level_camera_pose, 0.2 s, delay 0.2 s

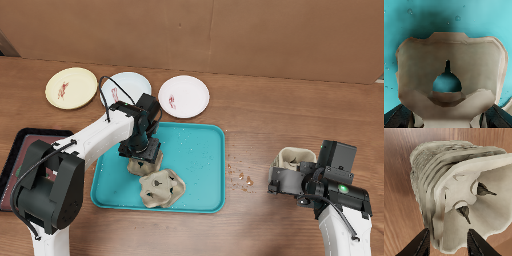R 302 683 217, 18 89 41, 10 -43 90, 32. L -137 804 328, 0 100 -1, 97 0 -24, 62. Camera 847, 2 88 47, 100 -2 0
R575671304518589541510457590032 L466701332500600499597500476062

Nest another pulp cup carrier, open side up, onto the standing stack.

R569657301505587549518451585038 L464690341508599505598493483021
